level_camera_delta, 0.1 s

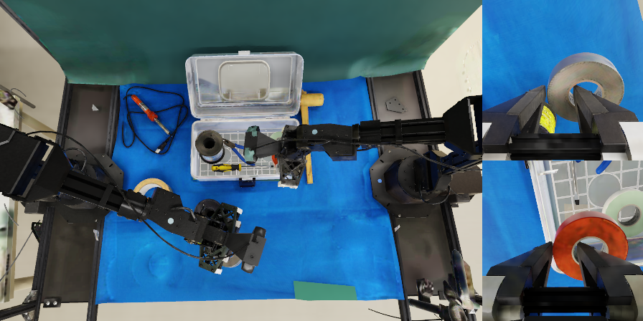R 111 776 205, -8 100 0, 10 0 99, 23. L -29 772 4, 31 94 -12, -33 -1 -94, 24. Camera 890, -1 96 27, 100 1 0

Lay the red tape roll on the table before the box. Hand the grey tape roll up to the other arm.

R507496458500486501477 L500482528493493477476
